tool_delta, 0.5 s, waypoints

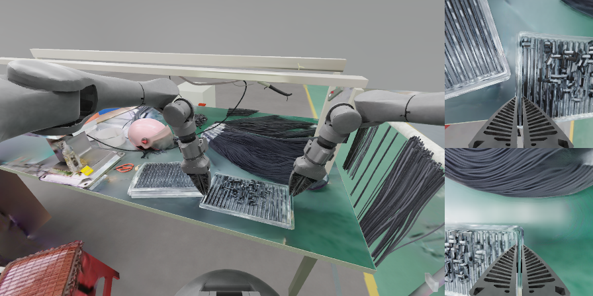R 279 533 502, -20 98 6, 94 21 -27, 7. L -68 533 505, 19 98 -5, 94 -20 -27, 7. Base. Camera 617, 0 54 84, 100 0 0

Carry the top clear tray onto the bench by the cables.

R500500500500500500493 L500501501500500500493 B493493496
